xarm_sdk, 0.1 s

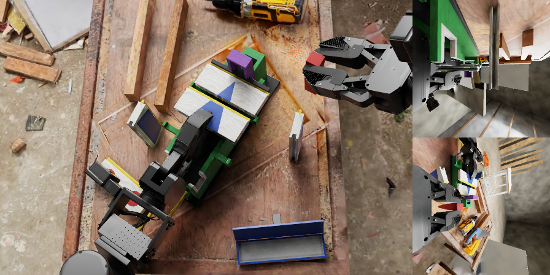R 469 -218 163, 70 57 -42, 63 -77 0, 22. L 462 -19 99, 64 -77 0, 0 0 100, 15. Camera 141 -52 849, 36 5 -93, -29 -94 -17
right.set_servo_cartesian([469.1, -218.2, 163.4, 179.6, -64.9, 39.7])
right.set_gripper_position(225)
left.set_servo_cartesian([461.8, -18.9, 98.7, 90.1, 0.1, 39.5])
left.set_gripper_position(155)

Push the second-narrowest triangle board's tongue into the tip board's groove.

right.set_servo_cartesian([469.1, -218.1, 163.4, 179.6, -64.9, 39.6])
right.set_gripper_position(58)
left.set_servo_cartesian([465.2, -22.7, 99.5, 90.0, 0.1, 39.6])
left.set_gripper_position(0)
